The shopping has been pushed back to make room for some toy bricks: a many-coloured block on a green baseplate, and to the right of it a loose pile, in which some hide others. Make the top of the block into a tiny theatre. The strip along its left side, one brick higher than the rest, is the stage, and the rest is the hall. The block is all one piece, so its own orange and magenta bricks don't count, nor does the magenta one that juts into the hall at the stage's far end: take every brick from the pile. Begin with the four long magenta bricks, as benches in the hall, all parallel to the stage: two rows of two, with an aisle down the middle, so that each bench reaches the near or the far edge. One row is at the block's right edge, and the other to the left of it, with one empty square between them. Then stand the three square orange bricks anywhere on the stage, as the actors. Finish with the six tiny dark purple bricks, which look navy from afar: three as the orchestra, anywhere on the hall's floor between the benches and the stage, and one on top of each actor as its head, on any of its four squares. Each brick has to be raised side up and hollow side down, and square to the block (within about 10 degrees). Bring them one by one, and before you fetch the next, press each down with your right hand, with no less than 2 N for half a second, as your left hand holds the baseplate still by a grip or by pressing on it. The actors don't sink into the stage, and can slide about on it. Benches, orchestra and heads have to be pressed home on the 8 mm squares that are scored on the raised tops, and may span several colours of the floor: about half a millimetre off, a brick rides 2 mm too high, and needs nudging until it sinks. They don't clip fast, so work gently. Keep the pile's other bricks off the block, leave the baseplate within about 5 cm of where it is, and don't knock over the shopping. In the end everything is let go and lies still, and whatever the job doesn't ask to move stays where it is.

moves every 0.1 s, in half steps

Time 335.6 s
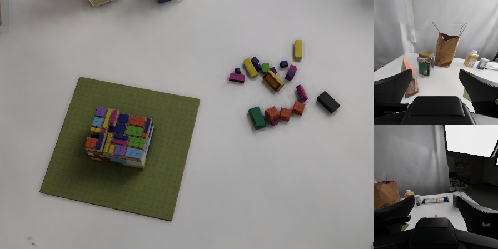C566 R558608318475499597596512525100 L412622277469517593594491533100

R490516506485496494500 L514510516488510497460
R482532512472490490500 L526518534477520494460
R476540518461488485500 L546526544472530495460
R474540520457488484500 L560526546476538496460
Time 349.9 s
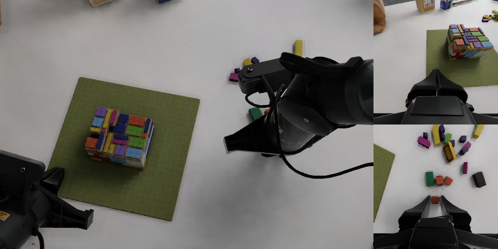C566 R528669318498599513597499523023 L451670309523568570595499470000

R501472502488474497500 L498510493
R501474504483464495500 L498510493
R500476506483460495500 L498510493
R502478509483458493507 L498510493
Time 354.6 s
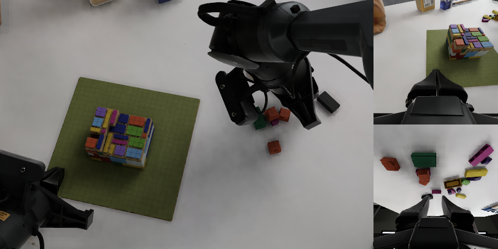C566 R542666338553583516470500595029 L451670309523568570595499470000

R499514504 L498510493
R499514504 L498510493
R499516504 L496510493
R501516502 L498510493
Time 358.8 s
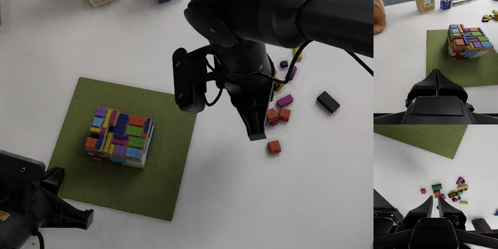C566 R521655327527596500496501600012 L451670309523568570595499470000

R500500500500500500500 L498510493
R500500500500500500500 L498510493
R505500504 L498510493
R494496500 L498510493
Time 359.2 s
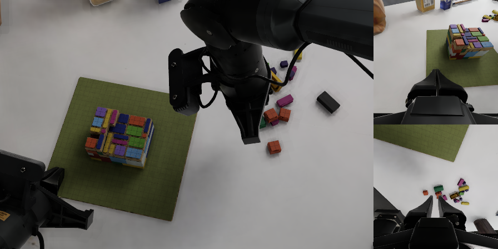C566 R520655326526597500497501600012 L451670309523568570595499470000

R492496500 L496510493
R492496498 L498510493
R499500504501514502500 L498510493
R508504510501530504500 L498510493
R514506516500542506515 L498510493
R518508519500546506515 L498510493
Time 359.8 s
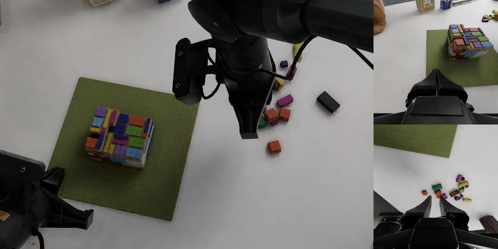C566 R522656327525597497511500599022 L451670309523568570595499470000

R516510517500548506508 L498510493
R517510515500548506500 L498510493
R519510515500548506500 L498510493
R519510515500548506500 L496510493
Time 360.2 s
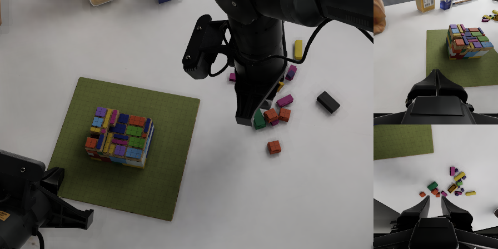C566 R524656330521597493532499595026 L451670309523568570595499470000

R521512514500546506500 L498510493
R521512514500546506500 L498510493
R519514514501548504500 L498510493
R517512513501548504500 L497510495
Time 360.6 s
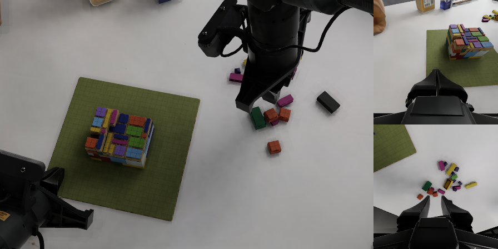C566 R528658333517598490555499584026 L451670309523568570595499470000

R516514511501548504500 L498510493
R516514511501548504500 L498510493
R514516508503548505500 L498510493
R511518507503546505500 L498510493
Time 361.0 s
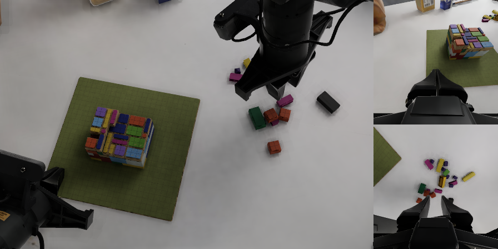C566 R531660335512598487576499565026 L451670309523568570595499470000

R507514504501532502500 L498510493
R503514503501526502500 L498510493
R501516502501522502500 L498510493
R504520501501522502500 L498510493
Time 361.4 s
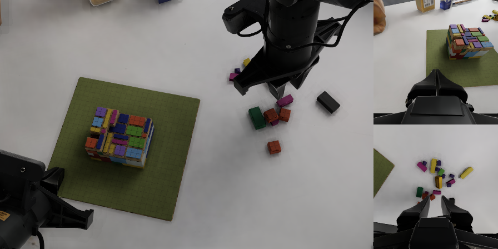C566 R531662336510599488584498554026 L451670309523568570595499470000

R504518501499520502500 L498510493
R502512501499514502500 L498510493
R500506500499508502500 L498510493
R499504498 L498510493
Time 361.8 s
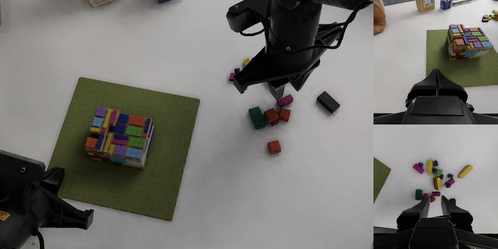C566 R532663336509599488587498549026 L451670309523568570595499470000

R501504498 L498510493
R501504496 L496510493
L498510493
L498510493
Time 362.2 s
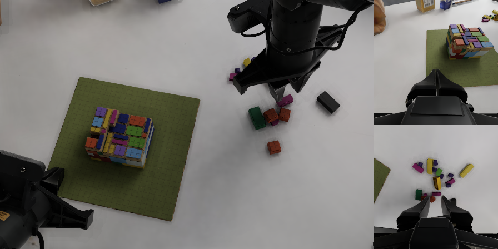C566 R532664336508599487588499548026 L451670309523568570595499470000

L498510493
L498510493
L498510493
L498510493
L498510493
L498510493
R501512502 L496510493
R503520503498500499500 L496510493
R505526504 L498510493
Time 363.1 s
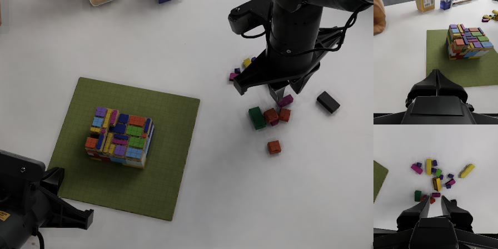C566 R532666336508599487588499547026 L451670309523568570595499470000

R504520501 L498510493
R502518501 L498510493
R500516500 L498510493
R500518500 L498510493
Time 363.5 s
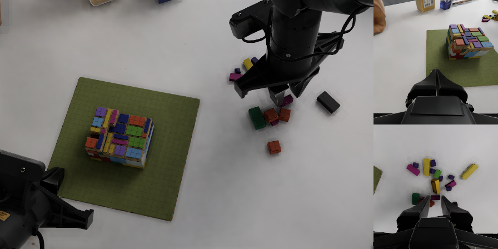C566 R533669336508599486589499546026 L451670309523568570595499470000

R502518501 L498510493
R500516500 L498510493
R500510500 L498510493
R500506500 L498510493
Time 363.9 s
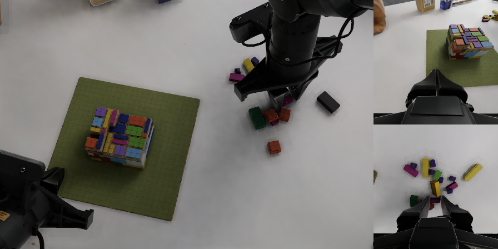C566 R533671336508599486589499546026 L451670309523568570595499470000

L496510493
L498510493
L498510493
L498510493
R501502498501498498489 L498510493
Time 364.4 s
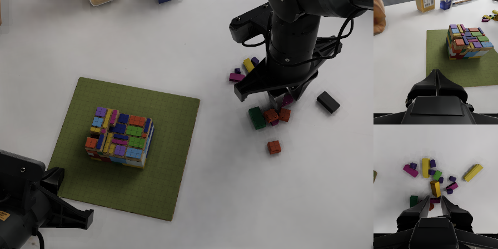C566 R533671336508599486589499547024 L451670309523568570595499470000

R500500500501500498489 L496510493
R500500500500500500494 L496510493
R501500498500500500494 L498510493
R501500498500500500494 L498510493
R500500500501500498504 L498510493
L498510493
L498510493
L496510493
L496510493
L498510493
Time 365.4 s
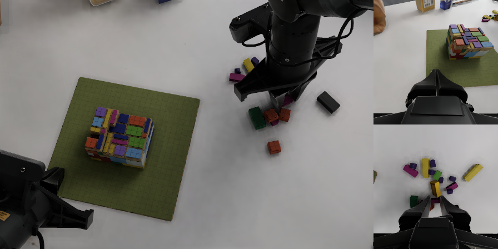C566 R533671336508599486589499546022 L451670309523568570595499470000

L498510493
L498510493
L498510493
L498510493
L498510493
L498510493
L498510493
R500486500 L498510493
R502470499 L496510493
R499464498499514502500 L498510493
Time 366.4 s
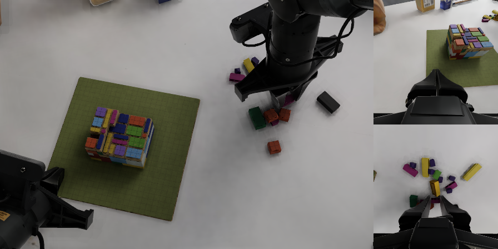C566 R533670336509599487589498546022 L451670309523568570595499470000

R493460496503530505500 L498510493
R483464493505540505500 L498510493
R476468489507546506500 L498510493
R472474480505548505500 L498510493
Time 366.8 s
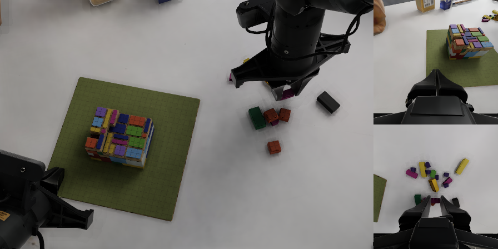C566 R532666337506599489595498531022 L451670309523568570595499470000

R470478475503548505500 L496510493
R466480472505548505500 L498510493
R464484472505546505500 L498510493
R462486471507546506500 L498510493
